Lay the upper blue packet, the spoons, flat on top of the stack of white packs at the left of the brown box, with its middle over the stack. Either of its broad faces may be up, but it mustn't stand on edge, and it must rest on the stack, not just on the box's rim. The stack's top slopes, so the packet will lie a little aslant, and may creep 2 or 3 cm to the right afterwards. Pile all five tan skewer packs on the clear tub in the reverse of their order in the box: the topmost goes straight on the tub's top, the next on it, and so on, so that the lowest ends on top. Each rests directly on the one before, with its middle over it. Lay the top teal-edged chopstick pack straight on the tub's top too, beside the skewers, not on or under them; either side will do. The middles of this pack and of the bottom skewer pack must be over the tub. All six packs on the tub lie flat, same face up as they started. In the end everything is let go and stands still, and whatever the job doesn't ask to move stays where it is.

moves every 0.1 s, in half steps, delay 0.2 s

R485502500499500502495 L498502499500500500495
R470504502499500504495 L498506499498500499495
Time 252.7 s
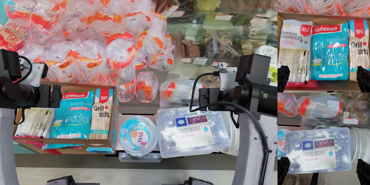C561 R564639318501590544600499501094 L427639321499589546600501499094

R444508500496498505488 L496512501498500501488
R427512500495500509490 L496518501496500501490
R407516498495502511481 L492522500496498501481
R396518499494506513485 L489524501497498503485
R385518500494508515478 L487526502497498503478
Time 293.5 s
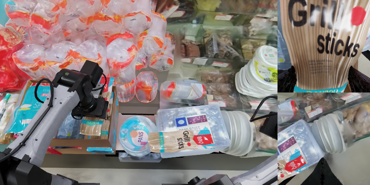C561 R605646300510587549590513458000 L462670317504600504599497487071

L580508476493554502490
L582502484498554499490
L584500489501554498490
L584500489501556496490
L585502487501556498490
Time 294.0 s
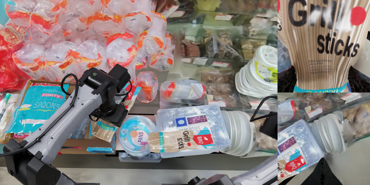C561 R605646300510587549590513458000 L479668311501600498590498457071

L586504485499556498490
L586506485499556498490
L584512483499556498490
L585514481499556498490
L558512486499542498490
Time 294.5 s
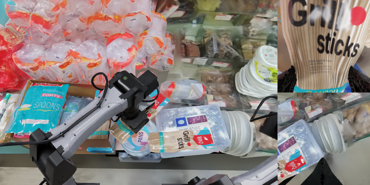C561 R605646300510587549590513458000 L497669308501600498570497429071

L559516484499542498490
L563520483499542498490
L560518486499538498490
L568526480499542498490
L570528483499542498490
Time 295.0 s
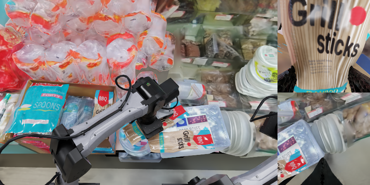C561 R605646300510587549590513458000 L510672305500600497549497413071

L565524486499538496490
L567528484499540496490
L563526485499538496490
L562524487499538496490
L547518489499530496490
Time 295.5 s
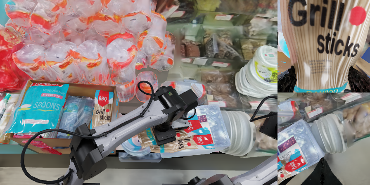C561 R605646300510587549590513459000 L522677301499600496528497404071

L532524491499524498490
L522526496499518498490
L521528498499516498490
L523530498499514496490
L525530499499514496490
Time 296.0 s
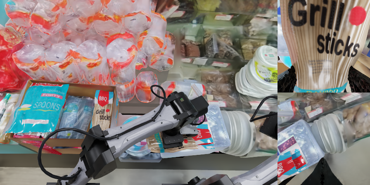C561 R605646300510587549590513458000 L529681298498600496515496401071

L523526500499512496490
L516530501499510496490
L515532500499508496490
L512534501499506496490
L512528501499506496490
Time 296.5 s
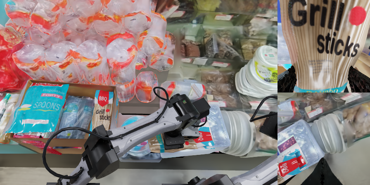C561 R605646300510587549590513459000 L531683298498600496512496401071

L512520501501506496490
L512514501501506496490
L511514499499506496490
L509514498499506496490
L509514498499506496490
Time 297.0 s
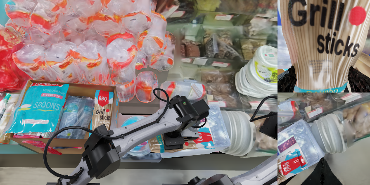C561 R605646300510587549590513459000 L531686298498600496511496401071

L507510498499506498490
L506504500
L504502499
hold
hold
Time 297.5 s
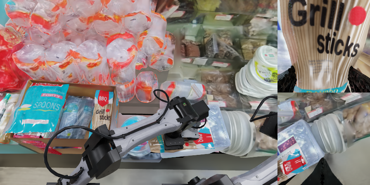C561 R605646300510587549590513459000 L532687298499600497509497400071

hold
hold
L501502498500498500524
L501502498500498500524
L499502498500498500516
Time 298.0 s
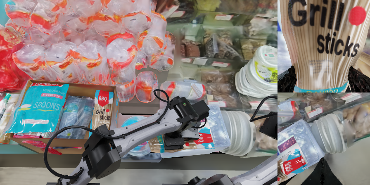C561 R605646300510587549590513459000 L532687299500600497508497400074

hold
hold
hold
L496472501
L491446502
